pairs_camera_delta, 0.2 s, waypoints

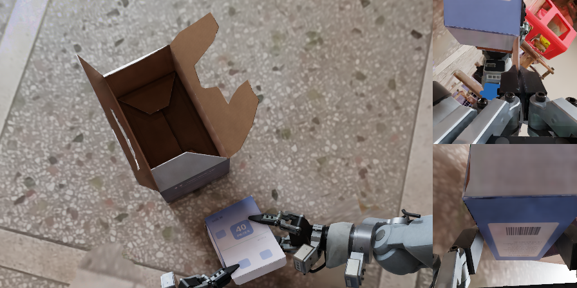R 82 178 1256, -92 -10 38, -20 -72 -67, 62. L 37 241 1152, 80 -49 33, -25 -79 -56, 2. Camera 1329, 0 -24 -97

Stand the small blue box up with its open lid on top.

R: position x=+0 y=-2 z=+0 rotation rx=+0.0 ry=+0.0 rz=+0.1 grip=-6 | L: position x=-1 y=+0 z=+0 rotation rx=-0.4 ry=+0.2 rz=-0.1 grip=+29
